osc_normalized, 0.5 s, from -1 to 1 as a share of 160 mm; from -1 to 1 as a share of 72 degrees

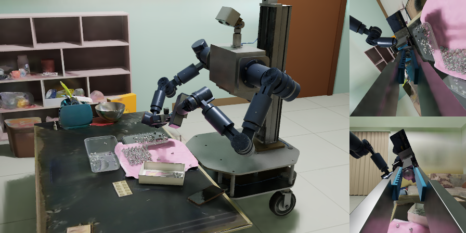R 360 6 207, 4 88 47, 100 -4 0, 20. L 364 29 218, -4 -88 -47, 46 41 -79, 9. Camera 958 1674 848, -33 -88 -34, -94 35 0

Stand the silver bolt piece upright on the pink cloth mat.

[-0.003, -0.053, 0.044, 0.001, 0.002, -0.001, 0.42, -0.002, -0.002, 0.003, -0.002, 0.001, 0.000, 1.00]
